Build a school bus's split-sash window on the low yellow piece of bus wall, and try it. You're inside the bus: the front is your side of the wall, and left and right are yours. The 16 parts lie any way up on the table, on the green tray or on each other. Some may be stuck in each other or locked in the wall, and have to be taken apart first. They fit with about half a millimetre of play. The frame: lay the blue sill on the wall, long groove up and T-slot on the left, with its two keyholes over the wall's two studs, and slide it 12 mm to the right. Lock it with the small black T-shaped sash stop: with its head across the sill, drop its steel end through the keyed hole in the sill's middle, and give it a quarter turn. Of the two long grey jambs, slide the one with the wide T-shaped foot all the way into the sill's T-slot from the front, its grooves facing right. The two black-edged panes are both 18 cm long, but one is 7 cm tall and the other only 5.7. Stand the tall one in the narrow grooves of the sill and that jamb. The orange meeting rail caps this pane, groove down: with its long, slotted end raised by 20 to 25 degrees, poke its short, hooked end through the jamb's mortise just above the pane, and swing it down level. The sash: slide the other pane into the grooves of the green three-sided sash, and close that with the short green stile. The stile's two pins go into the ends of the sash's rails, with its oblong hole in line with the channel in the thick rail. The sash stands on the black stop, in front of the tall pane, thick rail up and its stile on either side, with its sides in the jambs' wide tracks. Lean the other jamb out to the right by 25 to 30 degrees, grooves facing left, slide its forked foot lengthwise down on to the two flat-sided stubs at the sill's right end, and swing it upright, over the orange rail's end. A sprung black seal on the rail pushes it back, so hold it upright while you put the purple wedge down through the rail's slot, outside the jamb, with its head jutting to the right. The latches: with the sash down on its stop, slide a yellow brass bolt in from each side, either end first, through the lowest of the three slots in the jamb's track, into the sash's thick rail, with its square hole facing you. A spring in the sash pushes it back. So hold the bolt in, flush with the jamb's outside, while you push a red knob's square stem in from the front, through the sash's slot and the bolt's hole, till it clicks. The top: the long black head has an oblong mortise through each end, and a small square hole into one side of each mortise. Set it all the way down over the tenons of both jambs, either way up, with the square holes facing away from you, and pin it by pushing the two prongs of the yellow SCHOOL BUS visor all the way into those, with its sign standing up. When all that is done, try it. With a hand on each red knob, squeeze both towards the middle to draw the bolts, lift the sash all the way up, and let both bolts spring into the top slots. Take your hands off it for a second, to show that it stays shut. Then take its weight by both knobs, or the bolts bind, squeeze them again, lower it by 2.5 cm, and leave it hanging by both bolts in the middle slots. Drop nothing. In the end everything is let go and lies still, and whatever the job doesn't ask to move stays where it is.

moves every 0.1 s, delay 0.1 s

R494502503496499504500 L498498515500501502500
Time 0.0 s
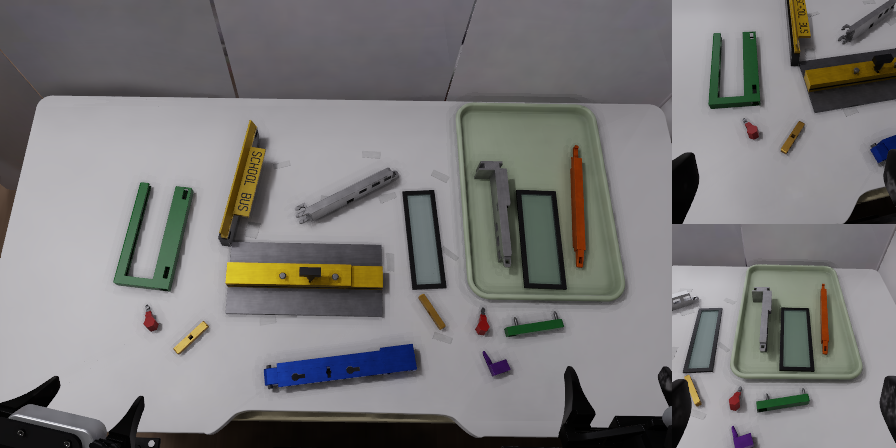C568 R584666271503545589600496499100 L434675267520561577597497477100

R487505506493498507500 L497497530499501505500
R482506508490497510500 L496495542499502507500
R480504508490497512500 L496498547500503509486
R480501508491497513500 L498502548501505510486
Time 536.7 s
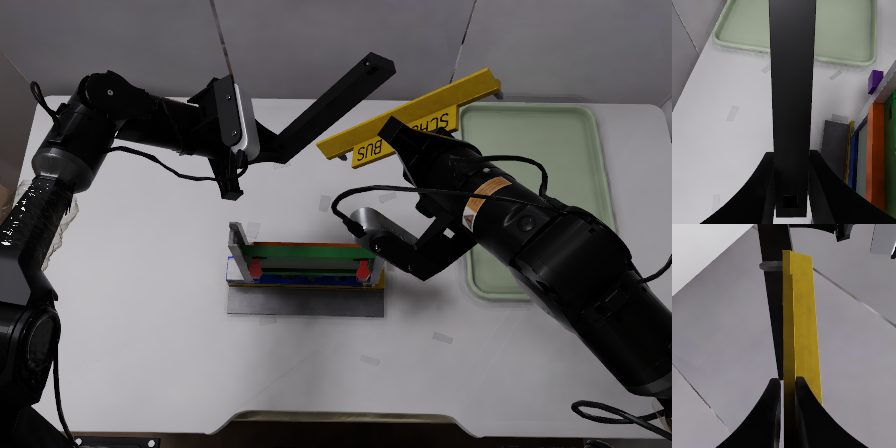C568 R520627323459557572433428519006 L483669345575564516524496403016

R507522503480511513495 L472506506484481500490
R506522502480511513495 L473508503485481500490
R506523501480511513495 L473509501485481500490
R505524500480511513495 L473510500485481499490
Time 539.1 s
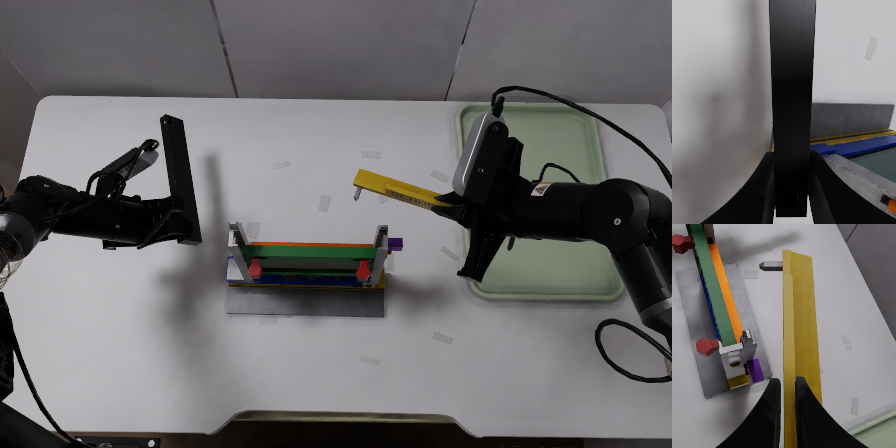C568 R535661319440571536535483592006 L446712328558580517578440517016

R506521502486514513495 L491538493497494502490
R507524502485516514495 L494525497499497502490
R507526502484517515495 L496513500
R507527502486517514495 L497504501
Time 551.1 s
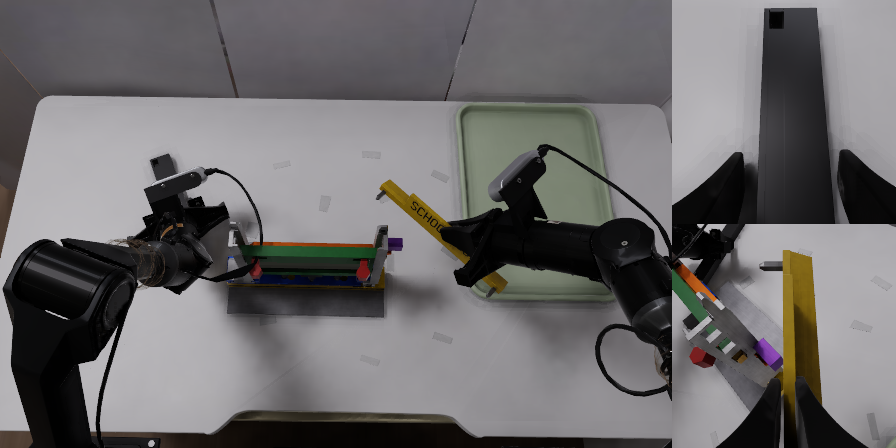C568 R541680318434564539565524572006 L434731348472570566593502538049

hold
hold
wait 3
L501501499500500500460
L500501500500500500460
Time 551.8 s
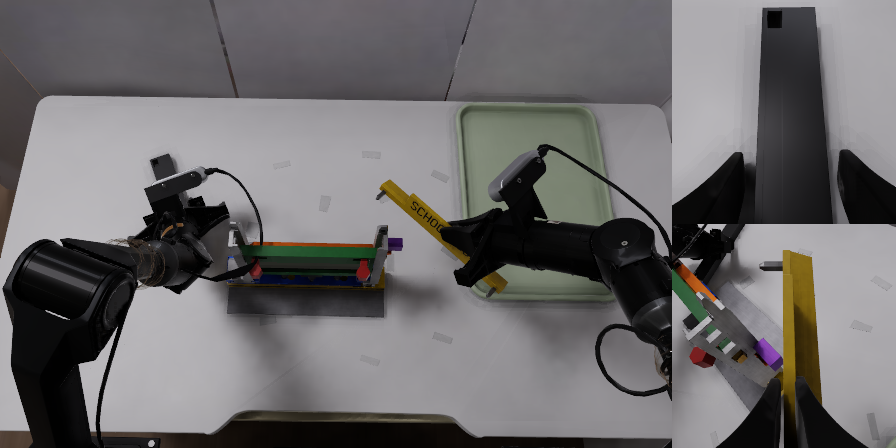C568 R541680318434564539565524572006 L435731348472570565593502538035

L500500500500500500466
L500500500500500500465
L500500500500500500465
hold
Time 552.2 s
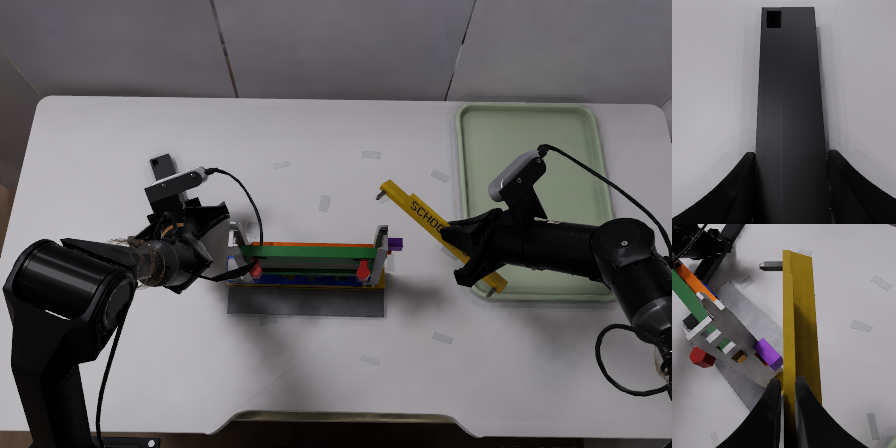C568 R541680318434564539565524572006 L435731348472570565593502538036

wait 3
L500488499
L500475499
L504461503498507498490
L505451507497513497490
L516454513499519496490
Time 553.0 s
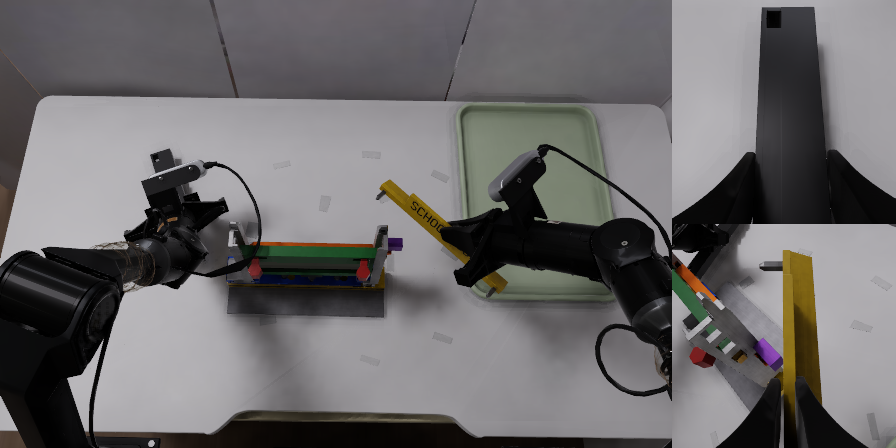C568 R541680318434564539565524572006 L436723349478573565595501531036

L527460517501522495490
L537465518503523494490
L542467517503525495490
L544467516504525496490
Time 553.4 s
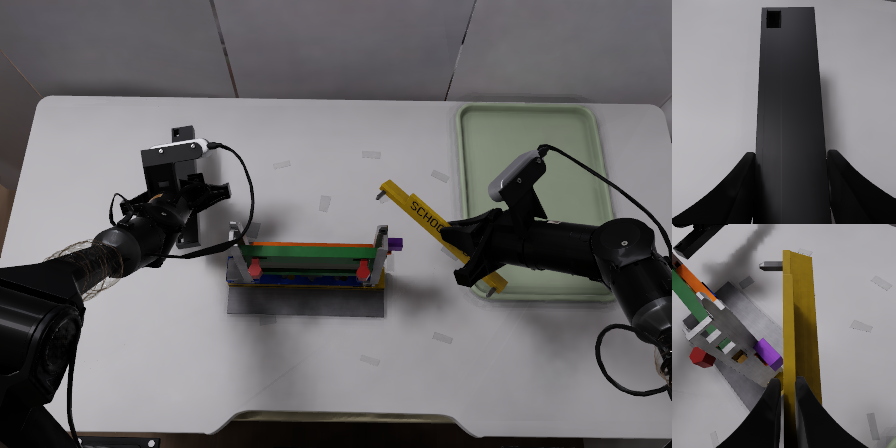C568 R541680318434564539565524572006 L446713354500574567599493508036

L544467514505526496490
L544466511505525496490
L544465509505525496490
L542464506505525497490
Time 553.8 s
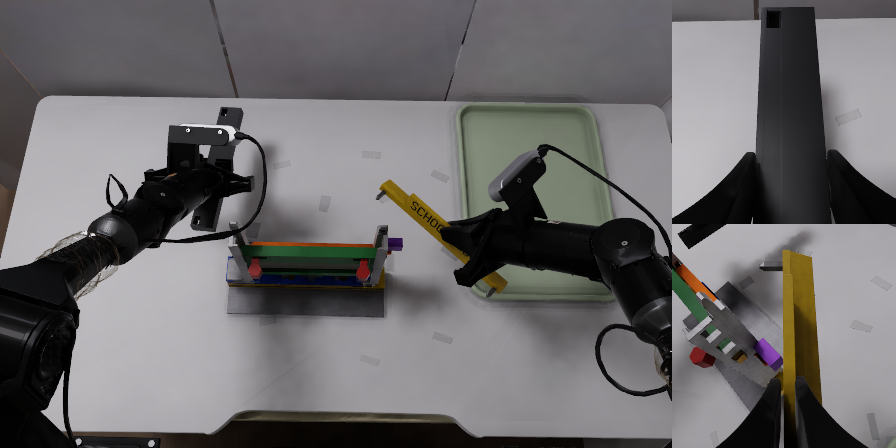C568 R541680318434564539565524572006 L458706358520572567598489483036

L541463504506525498490
L538462500506525499490
L537461497506525499490
L534459494506525499490
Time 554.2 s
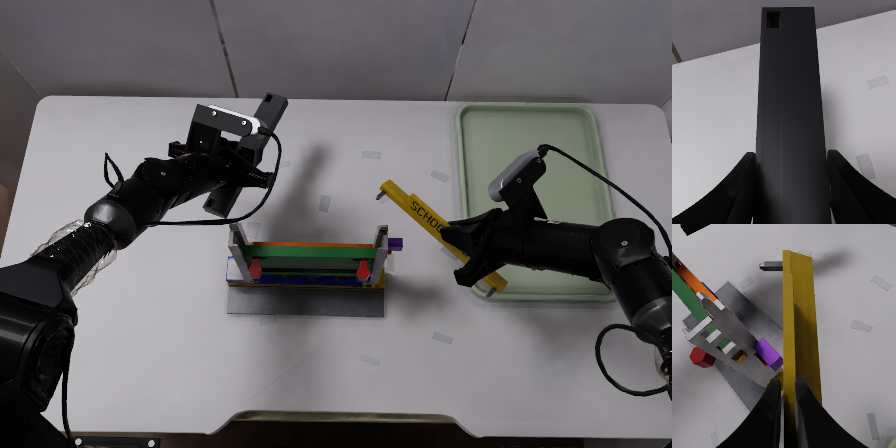C568 R541680318434564539565524572006 L473696359541568560588488453036

L531458492506525500490
L528457488506525501490
L525457486507525501490
L521457482507525502490
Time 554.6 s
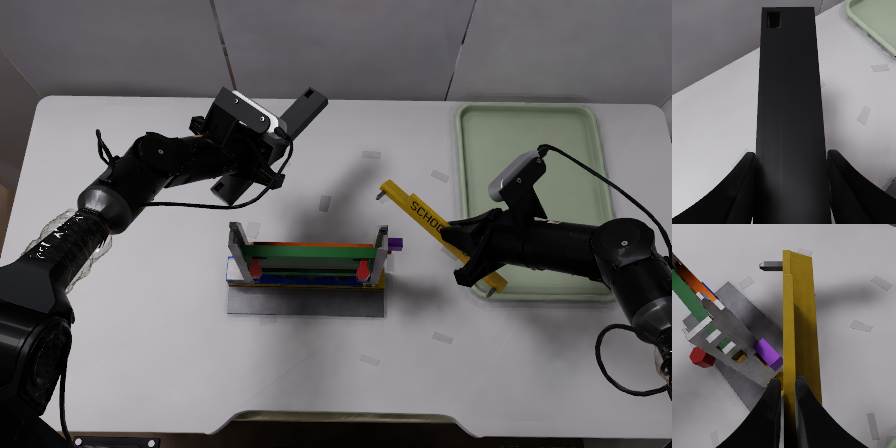C568 R541680318434564539565524572006 L483685356557566549571490430036

L519457480507525503490
L516459476507524504490
L515462473507524504490
L513466469506524504490
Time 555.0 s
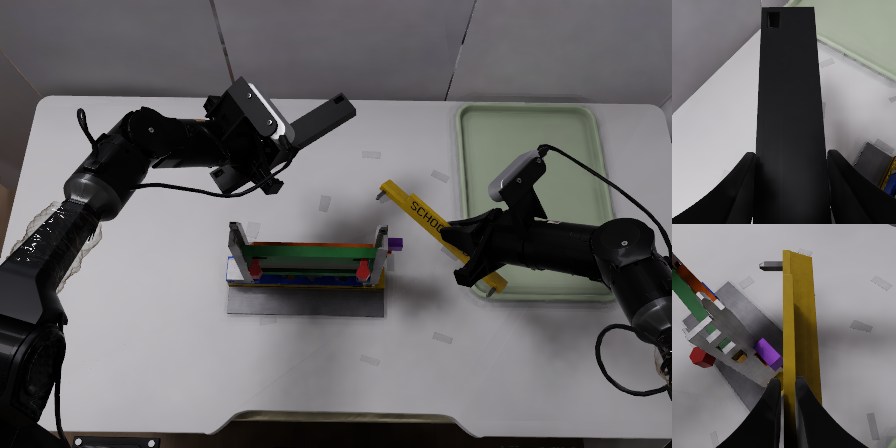C568 R541680318434564539565524572006 L488675349565567536550497414036

L512470466506524504490
L513477459505524503490
L515482455504525503490
L513487466503518501490
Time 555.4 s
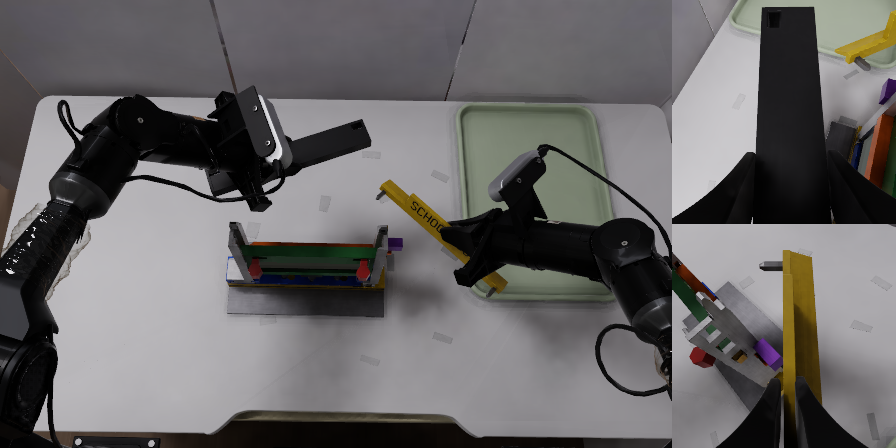C568 R541680318434564539565524572006 L491669338569569521527503404036

L512493467501515501490
L511497468500513500490
L510500467500513500490
L509500469500512500490
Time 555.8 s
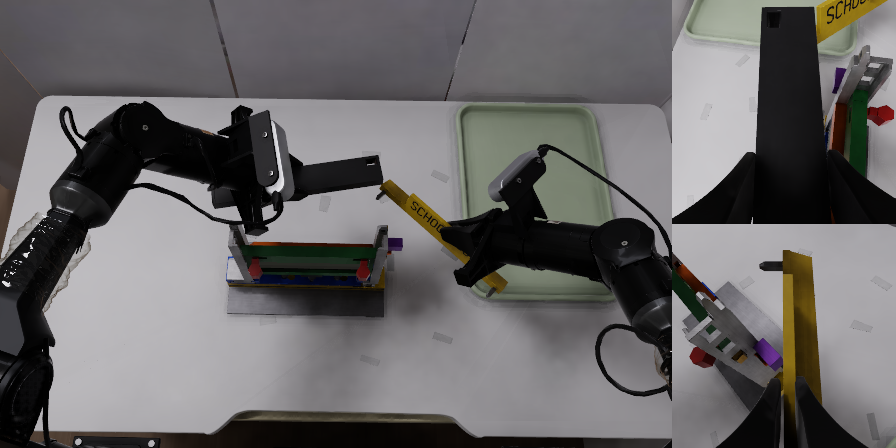C568 R541680318434564539565524572006 L493670330570571511512503401036

L508498477500509499490
L508497481500507498490
L507497483499506498490
L507497483499505498490
